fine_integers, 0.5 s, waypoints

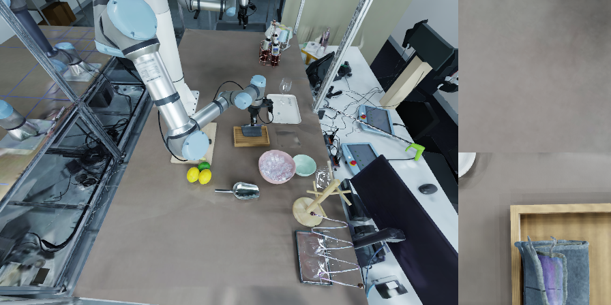R 526 -264 87, 1 0 -100, 8 -100 0, 9. L 430 841 186, -2 -4 -100, 48 -88 2, 88. Camera 427 -1132 991, -3 58 -82, 100 6 1
52636,-26419,8727,31364,1268,77,882,43048,84131,18621,30157,7701,-453,8759

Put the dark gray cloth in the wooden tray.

52997,-30182,5350,31362,1271,74,36,43050,84129,18623,30157,7701,-452,8760
